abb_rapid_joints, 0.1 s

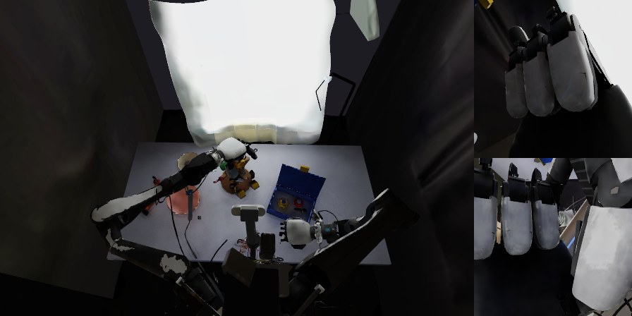R joints -79 -39 41 -48 66 -88, 218 -190 83, -4 10 -99, 0 -100 -10, 14, tips 34 94 73, 35 53 77, 22 77 10, 38 76 -3, 52 74 -17. L joints 5 -50 45 -96 -4 143, 411 7 276, -27 -75 -60, 83 -50 24, 81, tips 28 -122 77, 29 -15 81, 21 -71 12, 36 -70 -1, 51 -70 -13. Camera -127 9 1200, 53 3 -85, 4 -100 -2
T_ROB_R: MoveAbsJ [-79.5,-38.7,40.8,-48.4,65.9,-87.7], vmax, fine, tool0;
T_ROB_R: g_MoveTo 14.1;
T_ROB_R: Set_thumb [33.8,94.1,72.9];
T_ROB_R: Set_index [35.2,53.4,76.9];
T_ROB_R: Set_middle [22.3,77.3,9.7];
T_ROB_R: Set_ring [38.3,75.7,-3.0];
T_ROB_R: Set_little [51.8,74.1,-17.4];
T_ROB_L: MoveAbsJ [4.9,-50.5,45.1,-96.3,-4.0,142.5], vmax, fine, tool0;
T_ROB_L: g_MoveTo 81.4;
T_ROB_L: Set_thumb [27.9,-121.7,77.1];
T_ROB_L: Set_index [29.1,-14.8,80.8];
T_ROB_L: Set_middle [21.3,-70.9,11.7];
T_ROB_L: Set_ring [35.6,-69.9,-0.6];
T_ROB_L: Set_little [51.1,-69.6,-12.6];

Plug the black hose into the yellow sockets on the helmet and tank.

T_ROB_R: MoveAbsJ [-77.7,-38.2,38.5,-42.5,64.0,-86.7], vmax, fine, tool0;
T_ROB_R: g_MoveTo 0.0;
T_ROB_R: Set_index [35.2,52.6,77.2];
T_ROB_L: MoveAbsJ [2.4,-50.3,39.3,-116.8,-13.7,155.1], vmax, fine, tool0;
T_ROB_L: g_MoveTo 79.2;
